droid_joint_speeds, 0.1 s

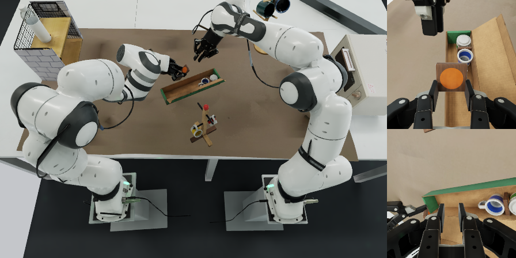R joints 9 30 20 -84 26 113 11, 578 9 160, -23 52 -83, 4 -84 -54, 23. L joints -11 -2 -23 -135 -75 155 100, 513 84 141, 30 -63 -72, -91 -42 -1, 39. Camera -203 21 1079, 40 0 -92, 1 -100 0

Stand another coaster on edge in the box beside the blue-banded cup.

[-0.08, 0.04, 0.05, 0.03, 0.06, -0.01, -0.21, 0.73, -0.02, 0.08, 0.01, 0.08, 0.04, 0.03, -0.02, 1.00]
